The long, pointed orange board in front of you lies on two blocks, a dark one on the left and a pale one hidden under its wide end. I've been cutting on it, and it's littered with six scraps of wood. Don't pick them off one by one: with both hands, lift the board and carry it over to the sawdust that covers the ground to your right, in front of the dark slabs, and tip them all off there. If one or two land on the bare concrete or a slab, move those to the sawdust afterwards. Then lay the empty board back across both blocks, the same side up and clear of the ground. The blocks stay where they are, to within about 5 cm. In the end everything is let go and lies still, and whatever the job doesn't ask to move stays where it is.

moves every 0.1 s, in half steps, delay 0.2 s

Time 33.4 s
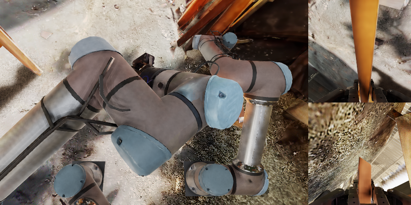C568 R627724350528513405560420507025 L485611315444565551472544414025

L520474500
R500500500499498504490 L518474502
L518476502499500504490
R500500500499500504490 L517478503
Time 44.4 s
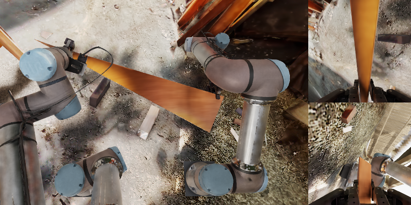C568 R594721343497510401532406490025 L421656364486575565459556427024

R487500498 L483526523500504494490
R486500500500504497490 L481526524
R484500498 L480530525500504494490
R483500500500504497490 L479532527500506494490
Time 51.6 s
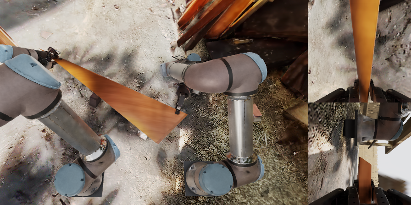C568 R541734325468500405502400500025 L372727404526584548453555430023

R484526498500500497490 L489538503
R486528500503500497490 L490538504496500499490
R489532500507500496490 L491542503
R489536500509502497490 L491546503494500500490
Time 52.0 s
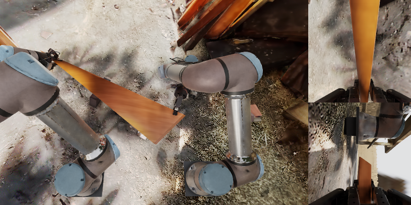C568 R538736325468499405502400501025 L371732404526585546453553429023

R489538500510502496490 L493548501494500500490
R489540500510502496490 L493548501493500501490
R490540501509500494490 L493548501493500501490
R492538500509500494490 L493548501494502500490
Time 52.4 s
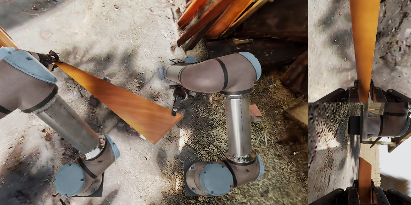C568 R537740325467503406500400497025 L369738405526586544454552428024

R492536500510500496490 L496544501494502500490
R494536500513500496490 L499540501
R497532500513500496490 L499534501
R497528500514500494490 L501528501497500500478
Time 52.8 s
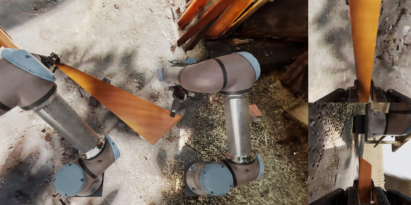C568 R536744325467507406498400493025 L368743405526587542453549427023

R499522501513500496490 L501522501497500500479
R499518501511500497473 L501518501497500500480
R500512500507500499529 L503512500497500500528
R501510501506500500528 L503506500500500500528
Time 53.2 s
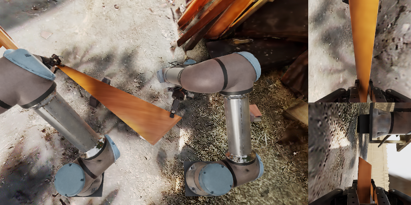C568 R536747325467512406496401489029 L368746405526588541453548426020

R501508501503500500528 L501504499500500500528
R503508500503500500528 L501504496500500500528
R516506496501500501526 L500494494500500500519
R526504492500500500512 L499486490
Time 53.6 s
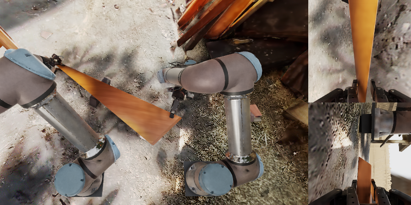C568 R536748325467514406495401487044 L368747405526588541453548426045

R535504488 L496478487
R541502485 L493470484
R544500485 L493468484
R545500483 L493468482
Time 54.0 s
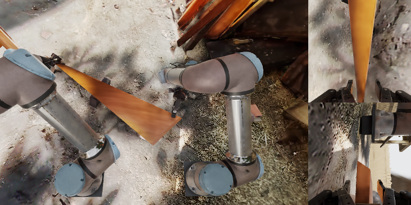C568 R539748324467514406495401487056 L367745404525588540453548426048

R540500486 L493472484
R541500488 L494472486
R541500488 L494472486
R541500488 L494474486
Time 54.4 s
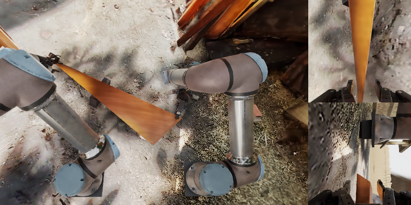C568 R544748322467514406495401487056 L366742403525588540453548426048

R540500489 L496474487
R537500489 L496476487
R535500490 L497478489
R531500492 L497480489
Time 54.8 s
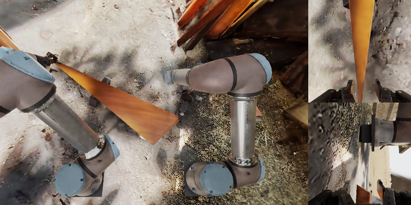C568 R549748320467514406495401487056 L365738401525588540453548426048

R528500492 L499480490
R524500493 L499484490
R524492496 L497480489
R527482499 L496474487
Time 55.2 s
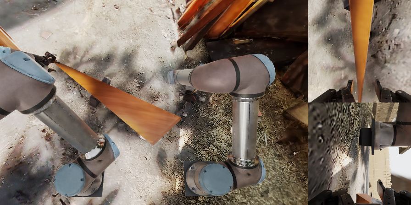C568 R552748319467514406495401487056 L365736400525588540453548426048

R530474502 L496470484
R531468503 L494466483
R524474502 L494472486
R518482502 L497480489
